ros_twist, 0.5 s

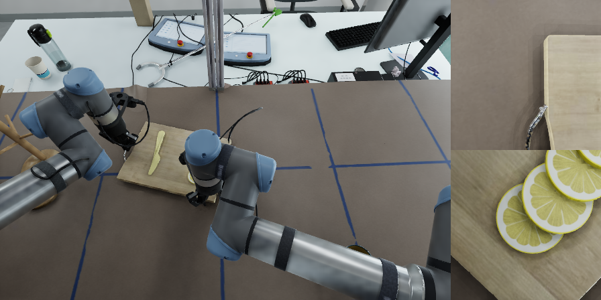R 494 20 22, -1 -1 -100, 47 -88 1, 55. L 690 314 31, 0 0 -100, -30 -95 -1, 7. Camera 230 -11 759, 51 -2 -86, -5 -100 0

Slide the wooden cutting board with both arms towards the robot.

right_twist: {linear: {x: -0.035, y: -0.040, z: 0.003}, angular: {x: 0.01, y: 0.01, z: 0.06}}
right_gripper: {position: 0.016}
left_twist: {linear: {x: -0.051, y: -0.029, z: 0.001}, angular: {x: -0.01, y: 0.00, z: 0.06}}
left_gripper: {position: 0.000}
